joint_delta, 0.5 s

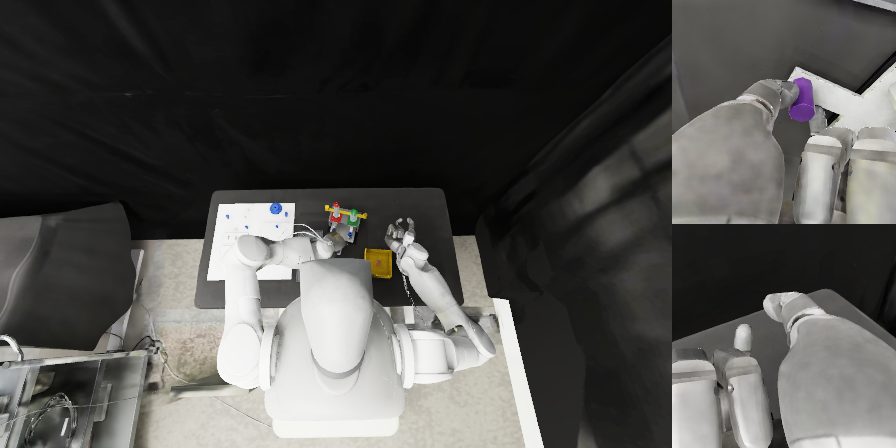R joints 13 -50 69 110 85 -22 31, 494 -290 198, 96 -28 4, -24 -73 65, 24, tips -40 -79 197, -38 -108 196, -19 -77 100, 0 -79 94, 19 -84 81. L joints 91 -15 -40 82 -98 -1 -22, 413 -8 36, 5 7 -100, 82 -57 0, 19, tips -41 84 194, -39 111 195, -17 76 101, 2 78 95, 22 81 85. Camera 48 -4 1268, 37 0 -93, -1 -100 -1

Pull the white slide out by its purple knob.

R500500500500500500500502t500499500i500500500r500500500 L500499499503499500498516t497494503i498506502
